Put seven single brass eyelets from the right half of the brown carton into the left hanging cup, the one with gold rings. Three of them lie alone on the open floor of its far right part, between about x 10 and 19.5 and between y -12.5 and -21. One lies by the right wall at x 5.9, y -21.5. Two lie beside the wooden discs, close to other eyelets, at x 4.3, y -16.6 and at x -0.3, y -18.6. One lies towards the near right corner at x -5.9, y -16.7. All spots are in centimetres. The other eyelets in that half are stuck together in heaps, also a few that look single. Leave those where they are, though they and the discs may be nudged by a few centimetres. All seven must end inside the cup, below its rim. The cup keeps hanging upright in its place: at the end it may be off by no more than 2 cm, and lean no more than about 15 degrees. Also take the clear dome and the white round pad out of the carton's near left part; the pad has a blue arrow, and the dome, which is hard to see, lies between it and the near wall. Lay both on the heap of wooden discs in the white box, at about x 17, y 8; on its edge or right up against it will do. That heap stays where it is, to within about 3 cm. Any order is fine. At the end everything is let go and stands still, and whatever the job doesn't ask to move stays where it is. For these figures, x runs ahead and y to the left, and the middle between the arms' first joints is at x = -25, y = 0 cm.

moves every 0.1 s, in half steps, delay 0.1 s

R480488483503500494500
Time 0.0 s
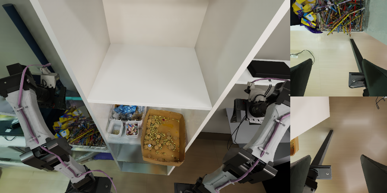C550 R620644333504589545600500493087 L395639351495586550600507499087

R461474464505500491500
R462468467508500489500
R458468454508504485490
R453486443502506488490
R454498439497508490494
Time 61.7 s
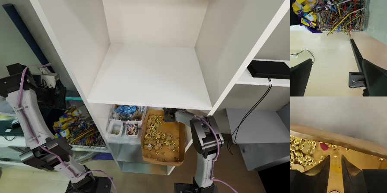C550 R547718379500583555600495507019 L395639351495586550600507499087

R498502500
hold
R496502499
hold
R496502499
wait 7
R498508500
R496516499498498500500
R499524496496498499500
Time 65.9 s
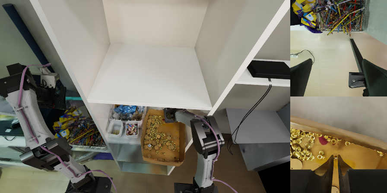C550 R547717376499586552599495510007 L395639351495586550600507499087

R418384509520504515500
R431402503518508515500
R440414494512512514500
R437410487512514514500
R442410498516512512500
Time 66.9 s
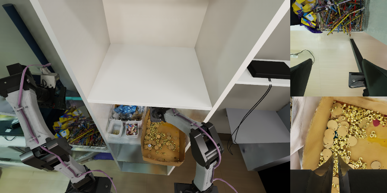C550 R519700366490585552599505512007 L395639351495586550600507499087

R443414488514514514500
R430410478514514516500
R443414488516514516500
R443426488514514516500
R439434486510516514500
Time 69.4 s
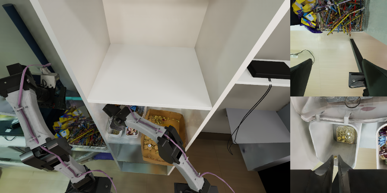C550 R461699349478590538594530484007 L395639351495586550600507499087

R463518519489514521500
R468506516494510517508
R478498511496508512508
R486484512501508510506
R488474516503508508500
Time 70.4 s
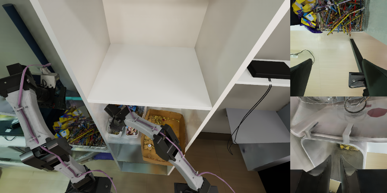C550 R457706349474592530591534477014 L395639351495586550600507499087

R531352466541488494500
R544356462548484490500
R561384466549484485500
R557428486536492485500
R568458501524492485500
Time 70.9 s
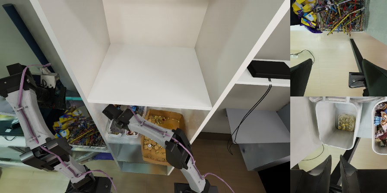C550 R464688341475586544595531493014 L395639351495586550600507499087

R580474507516492488500
R594476503512488488500
R574462508511492493500
R572460508510490497500
R574470502508488497500
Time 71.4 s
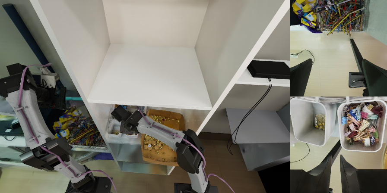C550 R478689340481587546598522500014 L395639351495586550600507499087

R589478498505486495500
R566474501506490497500
R565476497506488499500
R570484493506486497500
R584490491503484494500
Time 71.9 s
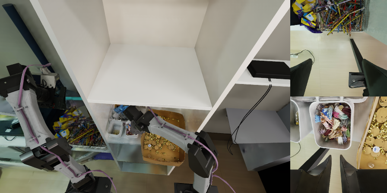C550 R493690340482588545598516507014 L395639351495586550600507499087

R559482498504488499500
R557486496506486499500
R564494493506484499500
R582502491505484495500
R557492498506488497500
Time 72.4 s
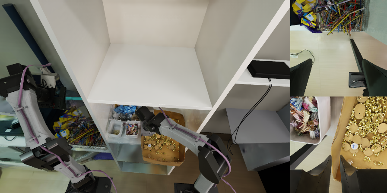C550 R507693339483589542598512514014 L395639351495586550600507499087

R553496497506488497500
R561502496506486497500
R580510493505486495500
R555500496506488497500
R553502495506486497500
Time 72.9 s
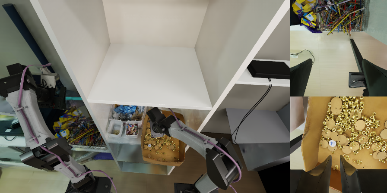C550 R521697338486591540598507519014 L395639351495586550600507499087

R559506496506486497500
R578516493505486493500
R553504495506488497500
R551506495506486497500
R557510496506486497500
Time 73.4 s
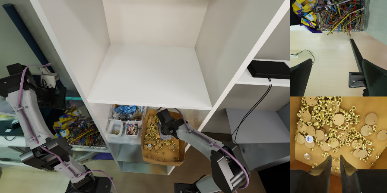C550 R534702338487591539597503526014 L395639351495586550600507499087

R574520492507486493500
R551510493507488495500
R549512493507486495500
R551512495509488495500
R558518492507488495500
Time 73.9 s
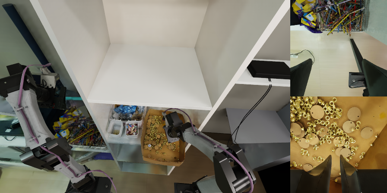C550 R545708336489592538595499531014 L395639351495586550600507499087

R543510494506490497500
R527512496504490499500
R515514496502492498500
R511516493
R511518493498496498500
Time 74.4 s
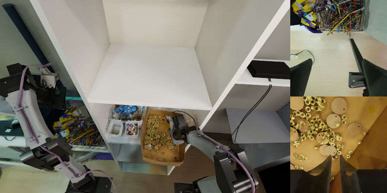C550 R553713335490592538593496535014 L395639351495586550600507499087

R511520491
R509520493496500499500
R509518493
R505512495
R505512495
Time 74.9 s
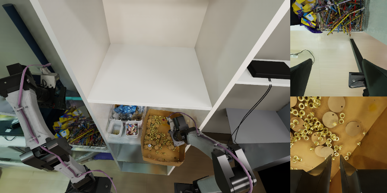C550 R554716335491593536593495536014 L395639351495586550600507499087

R505514497
R505512495
R505508493
R503504496
hold
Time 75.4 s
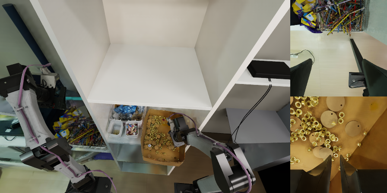C550 R555718334491593536593495536014 L395639351495586550600507499087

hold
hold
hold
hold
hold
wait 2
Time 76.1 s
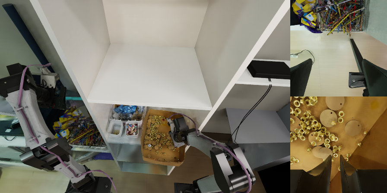C550 R555718334490593536593496536014 L395639351495586550600507499087

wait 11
R500504500498500500500
R498512500
R498516500496498499500
R501520494492498497500
R502526486488498496500
R504528484486500496500
R504524486488500496500
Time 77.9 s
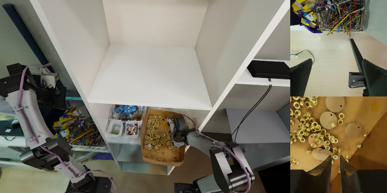C550 R555720334490593535593496537014 L395639351495586550600507499087

R502520488490500497500
R501516490492500497500
R501516490492500497492
R501516492492500497492
R501514492492500497500
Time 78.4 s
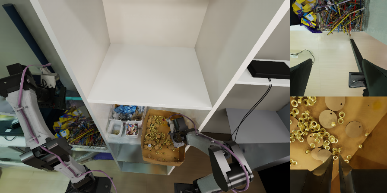C550 R555720334491593534593496537006 L395639351495586550600507499087

R501514492492500497500
R501512492492500497500
R501512492492500497500
R501512492494500497500
R501512492494500497500
R501512492492500497500
R501512492492500497500
R501512492494500497500
R501512492494500497500
R501512492492500497500
R501512492492500497500
R501512492494500497500
R501512492494500497500
R501512492492500497500
R501512492492500497500
R501512492492500497500
R501512492494500497500
R501512492494500497500
R501510494
R501510494
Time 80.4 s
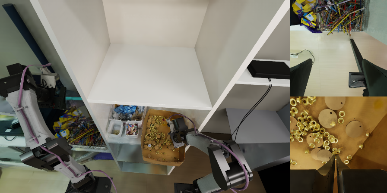C550 R555721334491594533593496537002 L395639351495586550600507499087

R501510494
R501510494
R501510494
R503508494
R503508496
R506508497
R510508497494504499500
R512508498494506499500
R516508500496506497500
R518508500496506497500
R522508501497508495500
R522508501497508495500
R522508501497508494500
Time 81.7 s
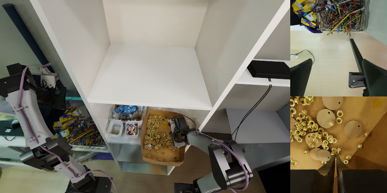C550 R556721334489594533594499535002 L395639351495586550600507499087

R518508500497506494500
R516508498497506494500
R516508498497506494500
R516508498497504494500
R516508498497504494500
R516508498497504494500
R516508498497504494500
R516508498497504494500
R514508498497504494500
R514508498497504494500
R518508499497506494500
R522508501497508494500
R524508501497508494500
R524508501497508494500
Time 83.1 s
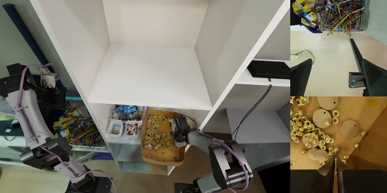C550 R557721334489594533594499533002 L395639351495586550600507499087

R522508499497508494500
R522508499497508494500
R515484510506506497500
R507460519516504502500
R499454524508500499509
